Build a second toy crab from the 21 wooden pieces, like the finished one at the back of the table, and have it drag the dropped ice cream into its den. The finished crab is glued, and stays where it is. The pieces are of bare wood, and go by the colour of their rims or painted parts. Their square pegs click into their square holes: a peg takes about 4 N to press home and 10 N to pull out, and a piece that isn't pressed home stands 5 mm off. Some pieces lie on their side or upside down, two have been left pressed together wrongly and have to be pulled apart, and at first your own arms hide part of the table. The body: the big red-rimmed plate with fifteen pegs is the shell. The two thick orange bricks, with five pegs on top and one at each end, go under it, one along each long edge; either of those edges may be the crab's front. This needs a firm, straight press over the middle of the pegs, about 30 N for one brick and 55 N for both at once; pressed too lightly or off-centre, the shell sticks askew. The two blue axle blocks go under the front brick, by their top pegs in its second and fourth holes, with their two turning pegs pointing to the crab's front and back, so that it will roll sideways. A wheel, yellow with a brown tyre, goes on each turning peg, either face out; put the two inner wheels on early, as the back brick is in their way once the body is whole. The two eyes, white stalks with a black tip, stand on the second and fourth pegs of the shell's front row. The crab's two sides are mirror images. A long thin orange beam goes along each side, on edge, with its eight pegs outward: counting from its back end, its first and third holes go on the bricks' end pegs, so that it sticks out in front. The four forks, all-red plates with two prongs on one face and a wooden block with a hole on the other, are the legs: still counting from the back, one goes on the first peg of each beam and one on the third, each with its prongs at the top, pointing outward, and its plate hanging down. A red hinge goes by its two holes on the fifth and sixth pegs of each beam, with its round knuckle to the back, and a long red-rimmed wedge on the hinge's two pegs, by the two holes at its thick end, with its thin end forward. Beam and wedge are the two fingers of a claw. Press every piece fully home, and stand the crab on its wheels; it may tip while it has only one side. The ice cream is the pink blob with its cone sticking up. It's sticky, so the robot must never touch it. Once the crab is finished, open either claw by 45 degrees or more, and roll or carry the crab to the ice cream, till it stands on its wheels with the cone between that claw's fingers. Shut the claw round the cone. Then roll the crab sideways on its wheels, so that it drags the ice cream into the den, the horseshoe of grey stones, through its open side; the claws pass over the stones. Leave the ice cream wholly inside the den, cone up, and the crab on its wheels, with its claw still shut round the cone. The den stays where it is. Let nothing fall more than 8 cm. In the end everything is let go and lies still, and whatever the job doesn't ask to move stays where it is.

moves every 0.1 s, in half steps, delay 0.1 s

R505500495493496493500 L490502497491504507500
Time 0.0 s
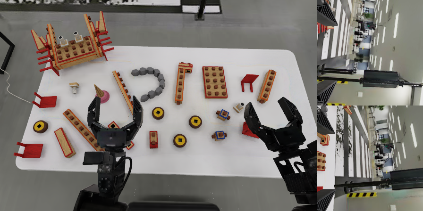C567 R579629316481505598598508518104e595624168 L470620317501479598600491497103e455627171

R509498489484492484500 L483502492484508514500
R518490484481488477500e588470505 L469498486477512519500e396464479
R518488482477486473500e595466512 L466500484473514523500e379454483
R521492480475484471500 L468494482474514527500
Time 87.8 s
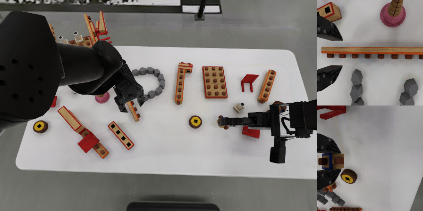C567 R561674306438576521421439492031e635572241 L474676324500600501590500544053e450548273

R494494487474528515490
R496494485476528515490
R498494486476526515490
R496494483474526515490
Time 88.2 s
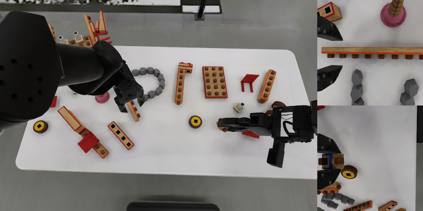C567 R560672303434572520430431519031e637574238 L474676324500600500590500544053e450548273

R494494485474526515490
R496494485474526515490
R494494483472524515490 Le490504499
R496494485472524515490 Le490506499
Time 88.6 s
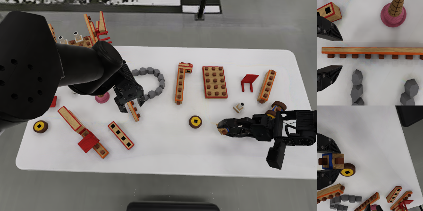C567 R558670300430569519444430544031e638575236 L474675324500600501590500544053e450548273

R496496483472524515490
R498498482470524514490
R494498481470524514490
R494498481470524514490
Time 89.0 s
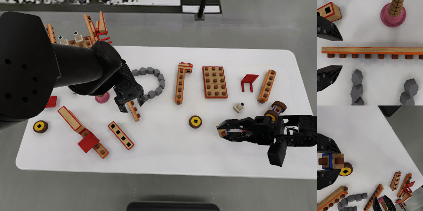C567 R557669297426564518461436567031e639576234 L474675324500600501590500544053e449548273

R495498479470522514490
R497498479470522512490
R496496481470522512490e509510477
R494496481468522514490e509510479
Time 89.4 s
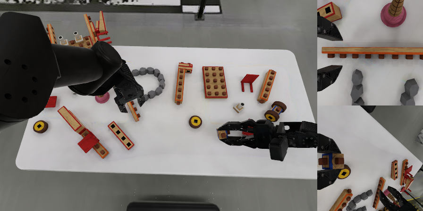C567 R556667294422561517480450584031e640577231 L474676324500600500590500544053e449548273

R492494483468522516490
R492494483470520514490
R494494481468520512490
R494496481470518512490
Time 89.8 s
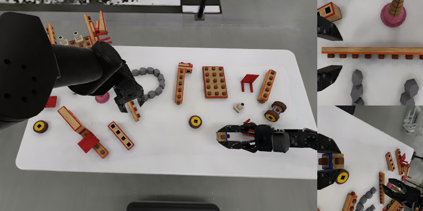C567 R554666291419556517498469595031e642578227 L474676324500600500590500544053e449548273

R496498487481512508490
R498500488481510508490
R496496485476514511490
R498500486479512507490
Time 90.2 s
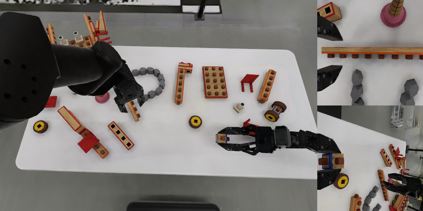C567 R553664289417553516510485598031e642578226 L474676324500600500590500544053e449548273

R496500485481510508490
R495496489481512508490
R499500490489508505490
R499500494
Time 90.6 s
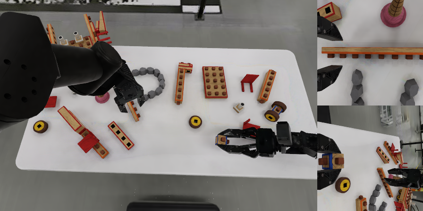C567 R553664287415550517518498598031e643578224 L474676324500600500590500544053e449548273

hold
hold
hold
R486504518
R473508537
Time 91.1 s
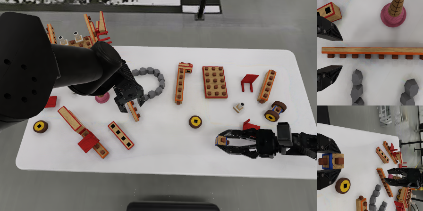C567 R552664287415550517519499598031e643578225 L474676324500600500590500544053e449548273

R461506556
R460506563500500500490
R463504556
R465504554
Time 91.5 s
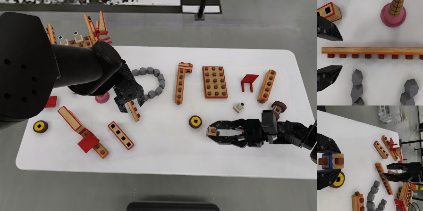C567 R545666297415550516519500598031e637582233 L474676324500600500590500544053e449548273

R467506550500500498490
R468504546
R477502537
R484506528
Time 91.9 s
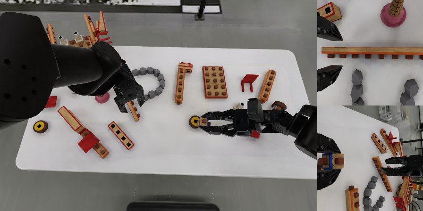C567 R539668306415551516518500598031e631585240 L474676324500600500590500544053e449548273

R487510523
R488512517
R490510513
R492508513
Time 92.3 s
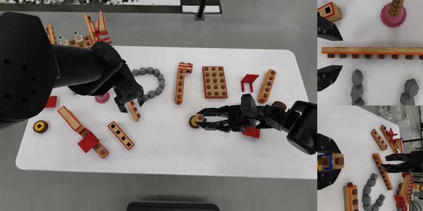C567 R537670309416551516518499598031e628588242 L474676324500600500590500544053e449548273

R495504509
R495506505e495514495
R498510502
R498512502
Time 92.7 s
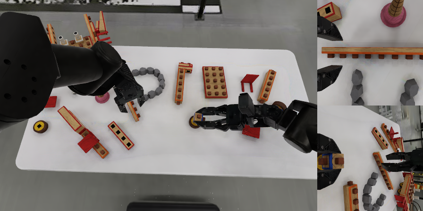C567 R536672311415551516519499598031e626589243 L474676324500600500590500544053e449548273

R500506502
hold
hold
hold
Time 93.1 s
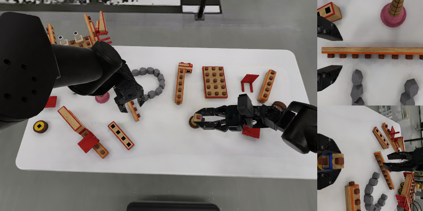C567 R536673311415551516519500598031e626591243 L474676324500600500590500544053e449548273

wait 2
R500502500498504500490
R502502500498506498490
R502504498
R502504498
R502508498
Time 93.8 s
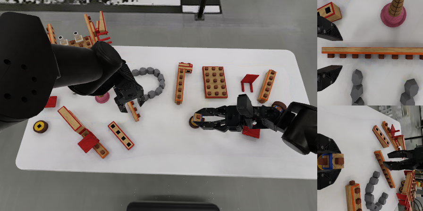C567 R536673311416551518521500598031e626591242 L474676324500600500590500544053e449548273

R502510498
R500510498
R498510498
R500510500
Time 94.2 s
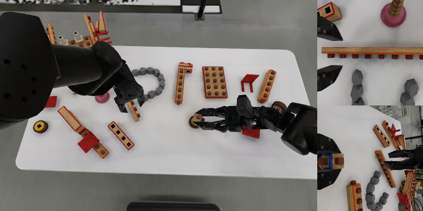C567 R536674311416551518521500598031e626591242 L474676324500600500590500544053e449548273

R500510500
R500508500
R500504498
hold
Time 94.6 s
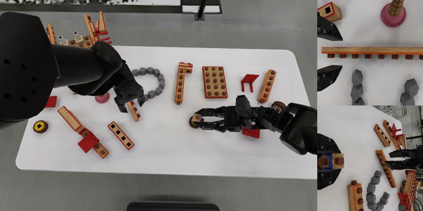C567 R536675311416551518521500598031e625592243 L474676324500600500590500544053e449548273

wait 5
R500506500
R500510498
R503516494
R503522492498500498490
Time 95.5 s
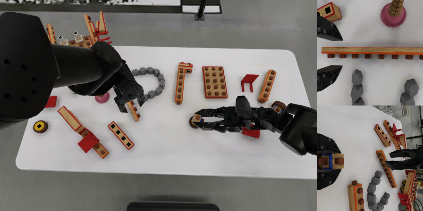C567 R536676311416551518521500598031e625592243 L474676324500600500590500544053e449548273

R505522491
R505522489496500498490
R505522489
R505520489494500497490
